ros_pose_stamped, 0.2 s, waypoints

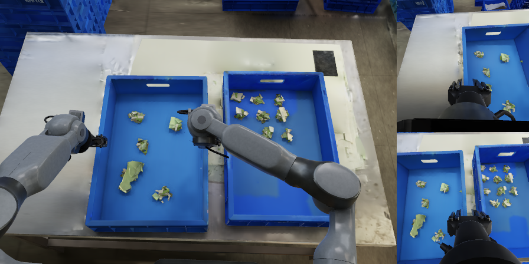R 600 32 139, 23 -2 -97, -1 -100 2, 44. L 595 414 138, 34 -1 -94, -2 -100 1, 45. Camera 110 47 1243, 44 1 -90, 3 -100 0
right_pose: {position: {x: 0.6001, y: 0.0321, z: 0.1387}, orientation: {x: 0.993, y: -0.004, z: 0.117, w: 0.009}}
right_gripper: {position: 0.0445}
left_pose: {position: {x: 0.5948, y: 0.4138, z: 0.1383}, orientation: {x: 0.985, y: -0.007, z: 0.172, w: 0.004}}
left_gripper: {position: 0.0451}

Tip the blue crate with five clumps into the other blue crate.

right_pose: {position: {x: 0.5970, y: 0.0378, z: 0.1388}, orientation: {x: 0.993, y: 0.000, z: 0.114, w: 0.002}}
right_gripper: {position: 0.0452}
left_pose: {position: {x: 0.5958, y: 0.4197, z: 0.1396}, orientation: {x: 0.985, y: -0.004, z: 0.174, w: -0.001}}
left_gripper: {position: 0.0452}
